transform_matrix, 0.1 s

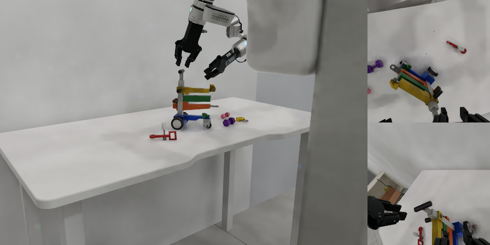R 388 -95 186, 29 78 -55, 51 -61 -61, 30. L 370 42 234, 37 9 -92, 21 96 18, 27. Camera -465 763 318, 73 -63 -26, -65 -76 0
right matrix: 0.814 0.506 0.285 0.388 0.106 -0.613 0.783 -0.095 0.571 -0.607 -0.553 0.186; gripper: 0.030
left matrix: -0.904 0.213 0.370 0.370 0.264 0.960 0.092 0.042 -0.336 0.181 -0.924 0.234; gripper: 0.027

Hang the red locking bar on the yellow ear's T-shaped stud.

right matrix: 0.882 0.370 0.292 0.387 0.009 -0.632 0.775 -0.090 0.471 -0.681 -0.561 0.190; gripper: 0.031
left matrix: -0.855 0.353 0.380 0.365 0.403 0.913 0.059 0.055 -0.327 0.203 -0.923 0.233
